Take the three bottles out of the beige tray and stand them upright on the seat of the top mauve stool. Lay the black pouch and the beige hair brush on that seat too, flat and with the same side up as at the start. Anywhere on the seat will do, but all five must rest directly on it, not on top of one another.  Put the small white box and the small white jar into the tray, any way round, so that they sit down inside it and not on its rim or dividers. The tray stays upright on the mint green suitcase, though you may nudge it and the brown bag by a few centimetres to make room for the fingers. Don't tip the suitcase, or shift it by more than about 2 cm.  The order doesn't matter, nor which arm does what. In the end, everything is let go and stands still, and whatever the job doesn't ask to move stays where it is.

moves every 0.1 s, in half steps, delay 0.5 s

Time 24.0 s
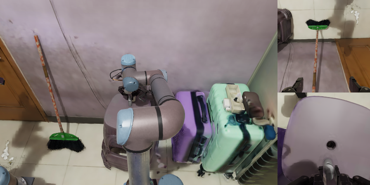C550 R485765461499600500400499505024 L326693429504585552400500507087

R500498502500500500515
R500498502500500500515
R500498502500500500510
hold
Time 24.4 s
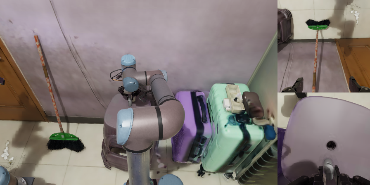C550 R485765461499600500400499505024 L326693429504585552400500507087

hold
hold
hold
hold
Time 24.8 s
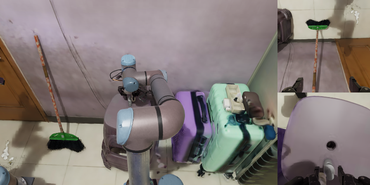C550 R485766461499600500400499505039 L326693429504585552400500507087

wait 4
R500484498
R500468498
R512440497
R526414498
R571414495
R611422492
R657440488
R692454487
R713468482
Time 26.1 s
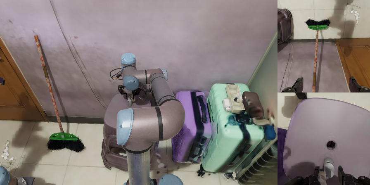C550 R486761461499600499400499505038 L326693429504585552400500507087

R727474481
R733478480
R735480477
R737482477
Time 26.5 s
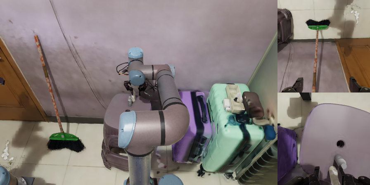C550 R498753461499600500400499505038 L326693429504585552400500507087

R737482477
R737482477
R737480479
R737478481
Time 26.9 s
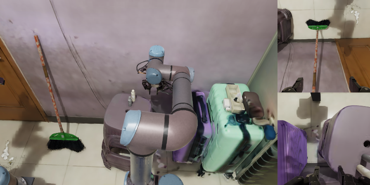C550 R524749459499600500400499505038 L326693429504585552400500507087

R739480480
R739482480
R739482480
R739486478
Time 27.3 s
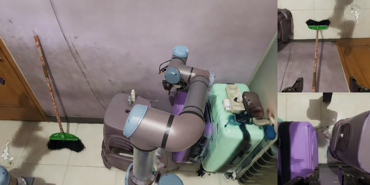C550 R556747456499600500400499505038 L326693429504585552400500507087

R739490478
R739496478
R739502478
R717506481
